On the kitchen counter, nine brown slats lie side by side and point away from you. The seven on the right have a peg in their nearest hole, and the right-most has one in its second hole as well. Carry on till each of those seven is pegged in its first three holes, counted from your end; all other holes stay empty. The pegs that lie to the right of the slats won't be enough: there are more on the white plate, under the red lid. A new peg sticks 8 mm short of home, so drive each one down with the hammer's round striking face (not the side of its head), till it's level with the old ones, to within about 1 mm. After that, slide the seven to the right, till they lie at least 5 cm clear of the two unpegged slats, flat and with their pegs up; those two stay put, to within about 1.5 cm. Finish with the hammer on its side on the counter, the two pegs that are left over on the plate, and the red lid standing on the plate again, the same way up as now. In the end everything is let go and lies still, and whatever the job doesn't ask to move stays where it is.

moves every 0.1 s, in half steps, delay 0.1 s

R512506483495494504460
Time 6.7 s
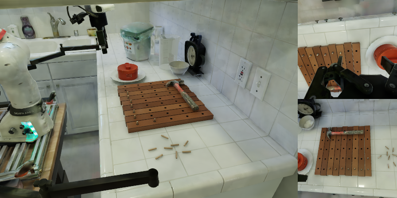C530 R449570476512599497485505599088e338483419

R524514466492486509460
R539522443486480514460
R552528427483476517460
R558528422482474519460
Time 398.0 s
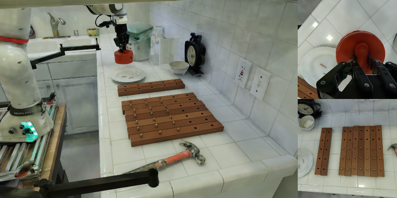C530 R458593556502600498548501588027e402488456

R514498412502496506490
R515498413505496503490
R519496413507496502490
R520496410507496502490
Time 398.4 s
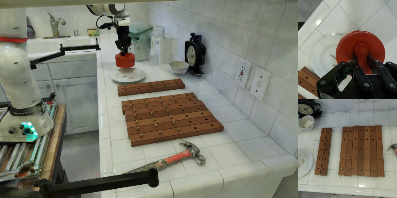C530 R462594544501600496548503588027e400485451

R519494413507496502490
R521494414507496502490
R519494421507494502490
R512496444507494502490
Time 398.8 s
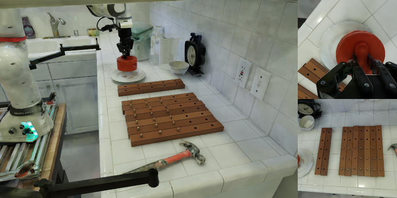C530 R467594528501600496548503587027e395481444

R506504462507494502490
R503512475507496502490
R500524487507496502490
R499532496507496502490
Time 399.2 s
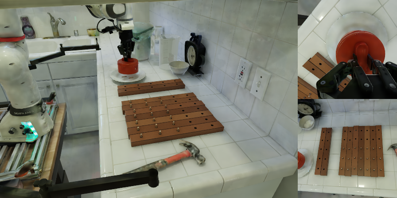C530 R469595520501600496548503588027e392480442

R498534504507496502490
R500530510507496502490
R503522513507496502490
R506522513507496502490
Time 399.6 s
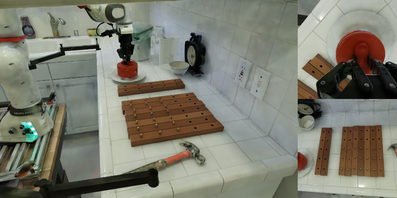C530 R468599518501600496548503588027e392480442

R507522515505496503490
R507526515505496503490
R507524515505496503490
R507524515505496503490
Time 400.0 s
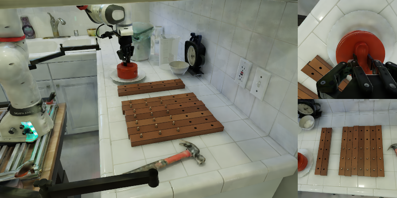C530 R467601518501600497548503588027e393480442

R508522514504496502490
R508516514506496501490
R510512515506496501490
R508510514506496501490
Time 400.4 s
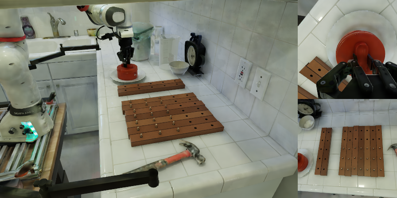C530 R467603518500600497548502588027e394481442

R508508514504496502490
R508508514504496502490
R507508512
R506506511
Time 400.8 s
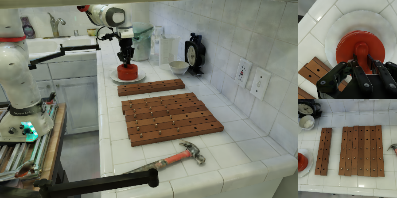C530 R468603519501600498548501588027e394481443

R503504507
R502504506
R501504504
hold
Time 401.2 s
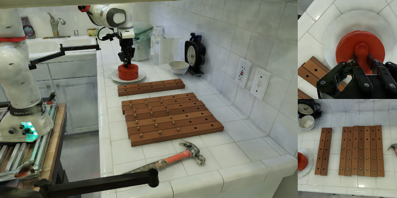C530 R468603520500600499547501588027e395481443

hold
hold
hold
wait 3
R499502498500500500535
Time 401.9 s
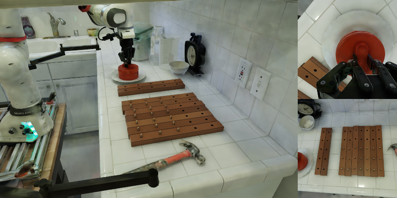C530 R469603520500600499547501588027e396481443

R499502498500500500535
R499502498500500500535
R499498498500500500525
R497482497499500498515
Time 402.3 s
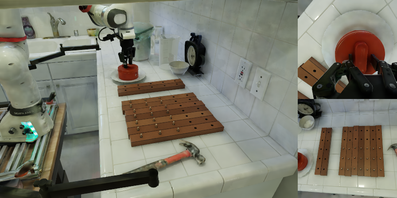C530 R469604520499600499547501589046e396482443

R497466500499500498505
R497432500
R495404497
R492382491
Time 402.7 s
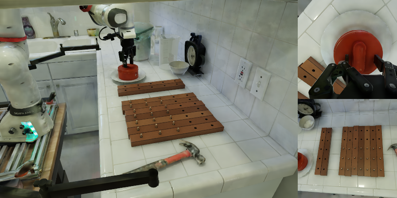C530 R469603521499600500546500589061e396482443

R490372488
R489386486
R486404486
R486436486
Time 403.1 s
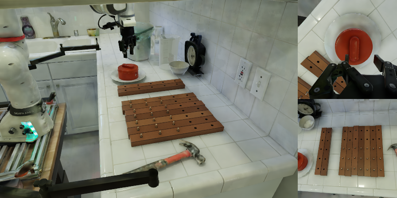C530 R470588522500600500546500589061e391480441

R486460486
R486476486
R486480486
R490482488
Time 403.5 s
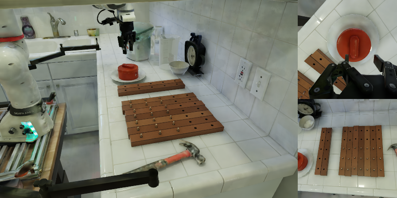C530 R470583521500600500546500589061e389479440

R492484491
R495490494
R497498497
R499504498
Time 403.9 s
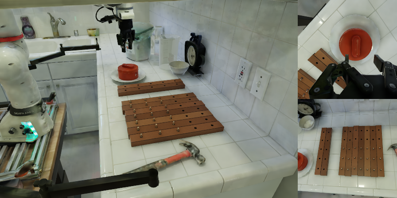C530 R469581520500600499546501589061e387478439

R499506498
R499506498
R500504500
hold
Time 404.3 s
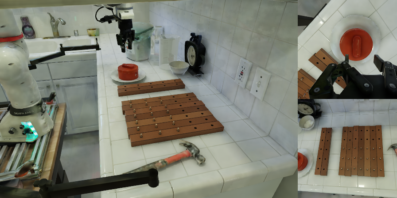C530 R468581520500600499546502589061e386478439

hold
hold
hold
hold
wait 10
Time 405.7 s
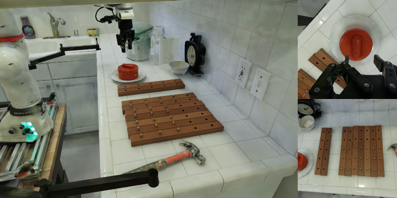C530 R468581520500600499546501589061e386478439

hold
hold
hold
hold
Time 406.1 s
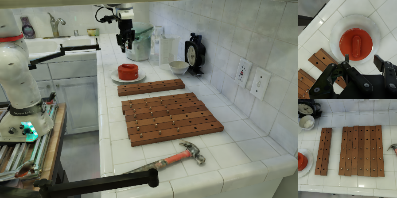C530 R468581520500600499546501589061e386478439

done
